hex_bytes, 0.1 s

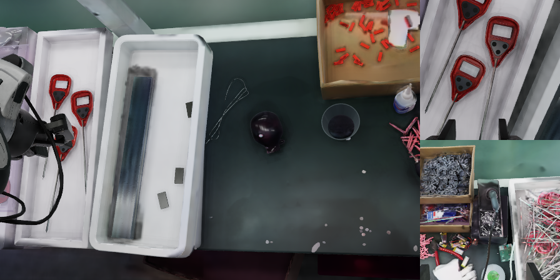R 423 582 77, 2 87 49, 100 2 -6, 89. L -478 800 180, -1 100 2, 96 0 28, 44. Camera 985, -25 95 21, 97 25 0

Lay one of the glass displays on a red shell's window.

8008008008008008000007E48C18177FE7FC6C1813
